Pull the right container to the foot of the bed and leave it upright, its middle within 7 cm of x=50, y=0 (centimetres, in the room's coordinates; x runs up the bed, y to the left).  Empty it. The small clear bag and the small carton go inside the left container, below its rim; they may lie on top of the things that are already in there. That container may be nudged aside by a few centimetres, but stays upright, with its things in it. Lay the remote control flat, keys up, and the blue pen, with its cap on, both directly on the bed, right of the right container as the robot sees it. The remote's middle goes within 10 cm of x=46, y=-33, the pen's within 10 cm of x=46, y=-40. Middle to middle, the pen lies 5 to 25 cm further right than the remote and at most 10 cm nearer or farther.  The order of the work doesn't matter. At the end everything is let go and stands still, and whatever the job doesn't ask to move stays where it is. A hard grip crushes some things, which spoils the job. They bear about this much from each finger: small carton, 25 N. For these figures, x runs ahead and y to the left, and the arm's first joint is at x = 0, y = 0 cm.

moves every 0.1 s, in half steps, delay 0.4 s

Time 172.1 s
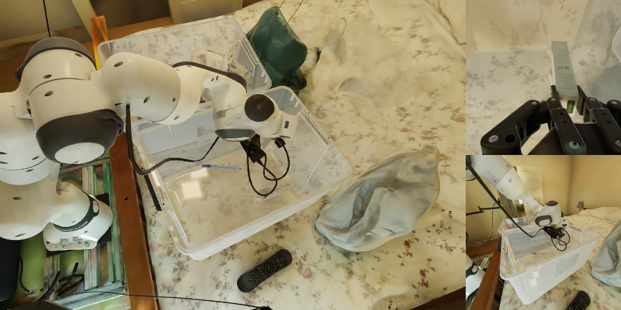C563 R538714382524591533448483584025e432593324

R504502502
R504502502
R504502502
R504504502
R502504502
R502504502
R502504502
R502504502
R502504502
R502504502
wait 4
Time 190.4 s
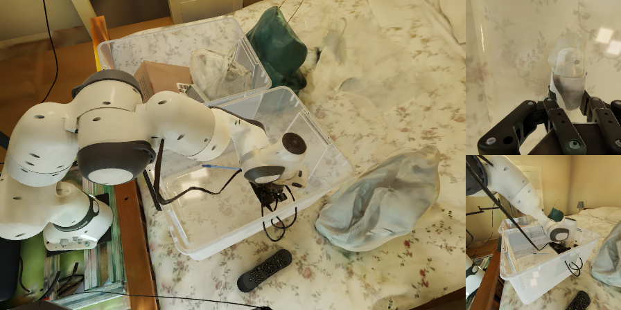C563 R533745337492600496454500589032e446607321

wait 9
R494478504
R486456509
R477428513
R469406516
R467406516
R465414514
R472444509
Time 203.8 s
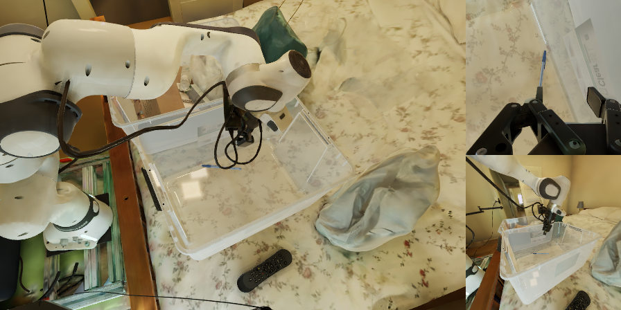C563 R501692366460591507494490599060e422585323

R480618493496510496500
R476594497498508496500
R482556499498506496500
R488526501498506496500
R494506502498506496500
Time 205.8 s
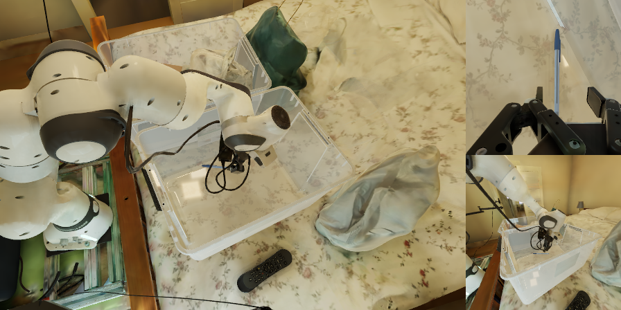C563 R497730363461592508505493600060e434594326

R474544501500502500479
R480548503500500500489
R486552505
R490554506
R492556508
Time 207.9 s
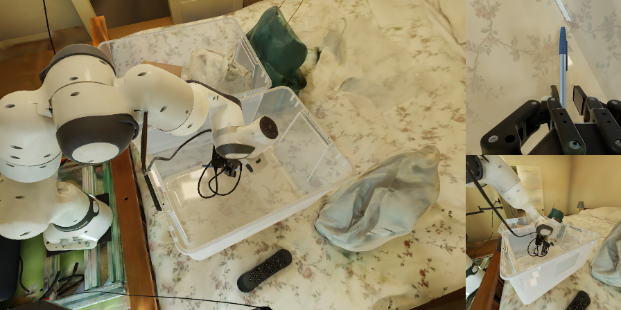C563 R492743364462592509507493600026e437598327

R496502498500500502478
R496502498500500502487
R496500498500500500493
R496500498500500500493
R496500498500500500493
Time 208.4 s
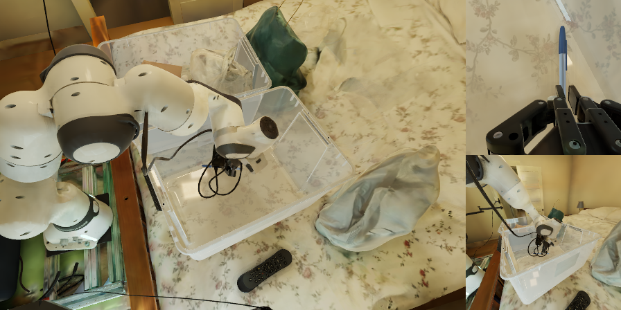C563 R492743364462592509507493600013e438598327

R496500498
hold
R496500498
R496500498
R496500498
R496500498
R498478492
R499458486
R501428480
R505398474
R505386474
R505384476
R499412482
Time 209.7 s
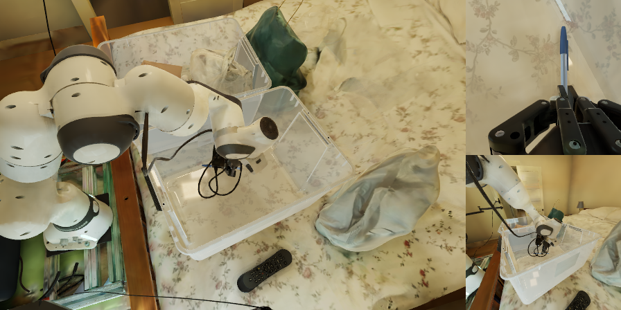C563 R492743364461592509507493600008e437598327

R495440488
R492462492
R494474494
R496476496
R498476496
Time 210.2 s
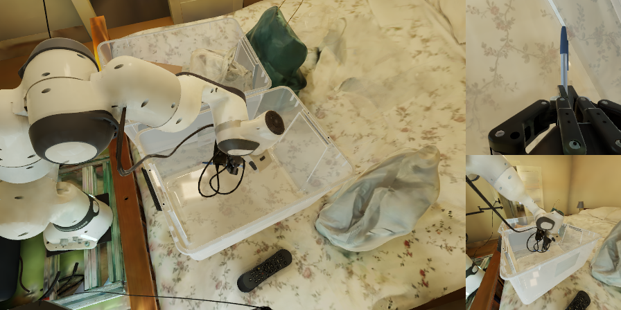C563 R494730360461592509508493599008e432592324

R500478496
R500486496
R500494496
hold
R500506498
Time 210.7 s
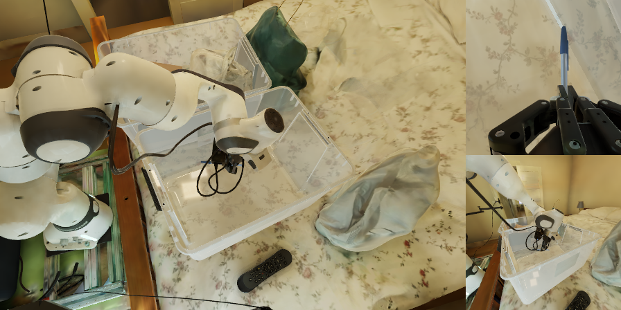C563 R493727360461592509507493600008e430591324

R502506498
R504506500
R504504502
R504504504
R504504504
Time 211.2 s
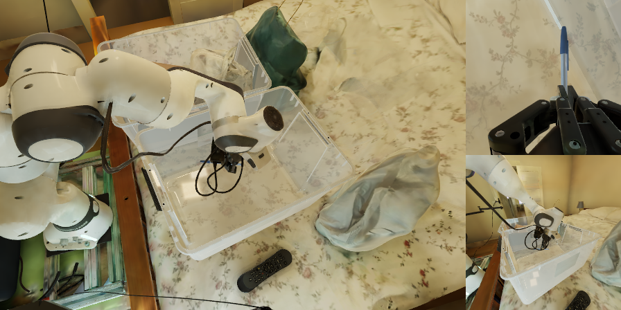C563 R492726359461592509507493600008e428589324

R504504504
R504504504
R504504504
R504504504
R504504502
R506504502
R506502500
R506502500
R504502500
hold
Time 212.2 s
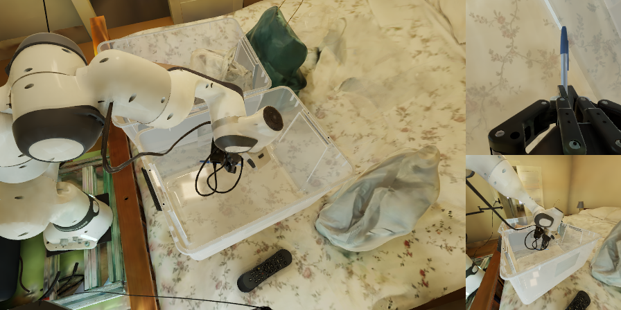C563 R492726359461592509507493600008e428589324

hold
hold
hold
R507478488
R513456475500498500493
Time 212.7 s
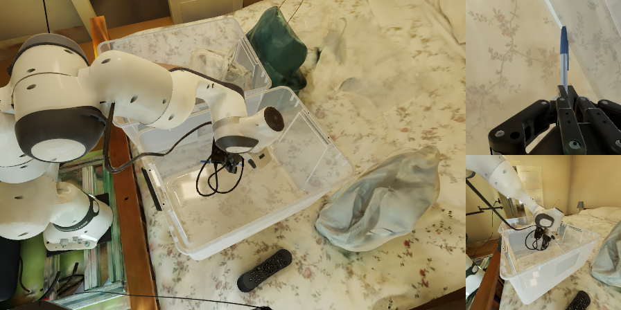C563 R493726359461592509507493600008e429590324

R522416455
R525382437500496502493
R526354423500494502493
R526342415500494502493
R524340413500494502493
R522346413500492502493
R522350415498492502493
R524354417498492502493
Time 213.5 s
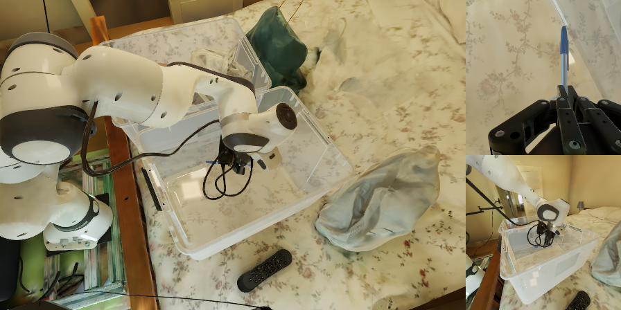C563 R500712352462592509506493600008e426587321

R526356417498494504493
R528358417498494504493
R533366406498494504493
R539374398500492504493
R548400381500490504493
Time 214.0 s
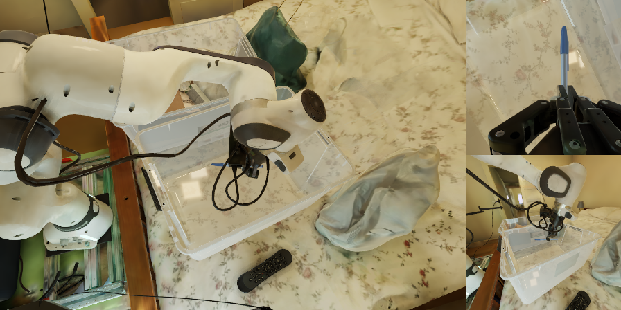C563 R507685337463592508503493600008e419583317

R560426369500486504493
R567472359500480504493
R573506354500476506493
R571540358500474506493
R569560360500472506493
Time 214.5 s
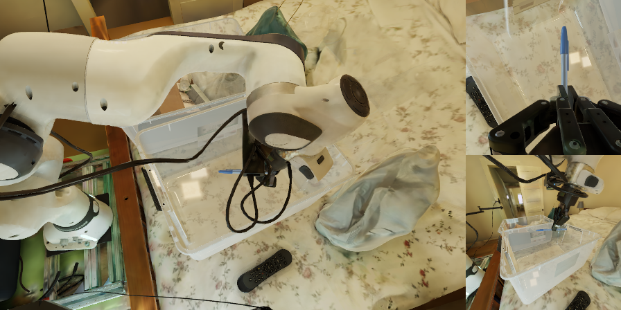C563 R514661320463593506499493600008e421584313

R562578369500472506493
R556588373500472506493
R548602383500478504493
R547612390500482500493
R539626400500488498493
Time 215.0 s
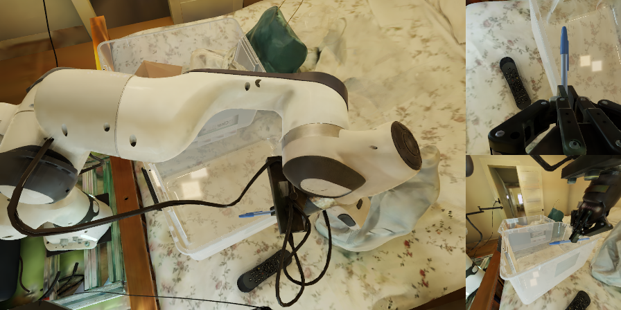C563 R526663294463593500485493599008e433593307

R531632406500490498493
R522640417502492498493
R516644425502492498493
R511646429502494498493
R505648432500494498493
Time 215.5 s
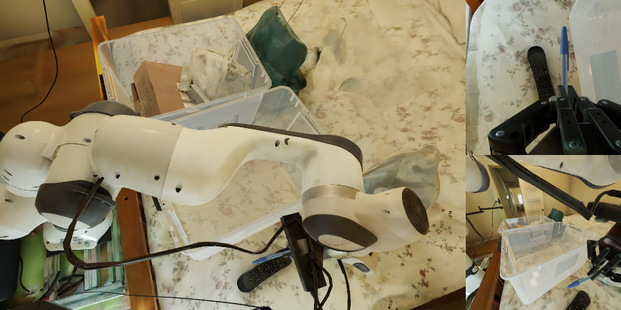C563 R533684274461592496474493596008e444605301

R501640438500494498493
R499632442500494500493
R498602456
R498576466
R503552476
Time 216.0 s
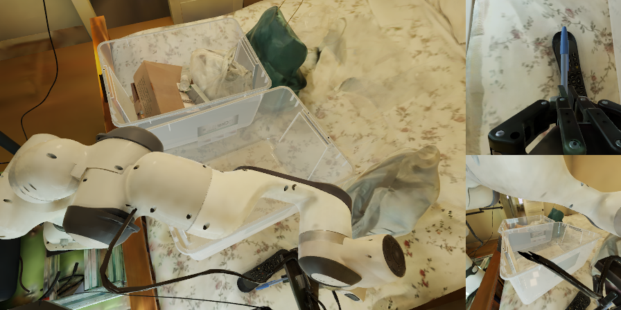C563 R536711262461592495470493595008e450616296

R503538480
R501536482
R499538482
R497540482
R495542482
